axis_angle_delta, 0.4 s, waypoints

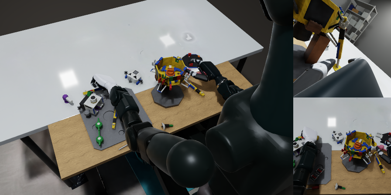R 509 -163 116, 76 65 -7, 57 -60 56, 25, tips -31 58 214, -22 100 207, -28 67 143, -46 80 131, -69 89 130. L 655 226 16, 60 13 -79, 80 -8 59, 26, tips 7 70 218, 2 116 214, 16 73 153, 34 84 140, 58 94 142. Camera -140 383 901, 56 -28 -78, -45 -89 0

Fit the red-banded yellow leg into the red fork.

right position: 0.1 0.0 0.0; rotation: -0.13 -0.99 -0.07 0.2; gripper: 3.3; thumb: 0.0 0.0 0.0; index: 0.0 -0.1 0.0
left position: -0.1 -0.1 -0.3; rotation: -0.12 0.75 0.65 0.3; gripper: 0.0; thumb: 0.2 0.8 -0.2; index: 0.1 -0.5 -0.1
